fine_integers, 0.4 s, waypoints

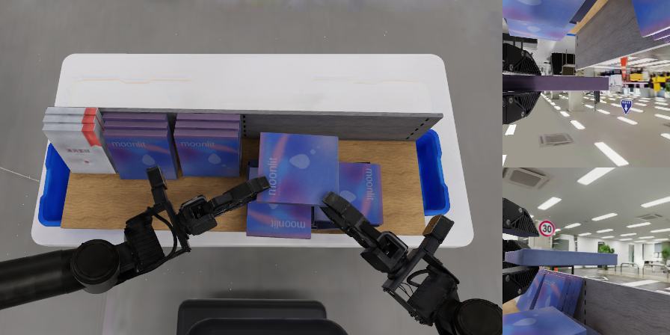R 317 -138 312, 68 73 2, 2 1 -100, 37. L 349 -11 304, 46 -89 -1, 1 -1 100, 18. Camera 165 3 1002, 30 1 -95, 2 -100 0
31741,-13834,31224,-14756,5751,-5975,3695,34902,-1140,30431,15495,3866,3686,1833

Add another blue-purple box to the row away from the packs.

26696,-15928,29344,-14797,6064,-6244,3762,35229,1998,30874,16394,1890,3864,0
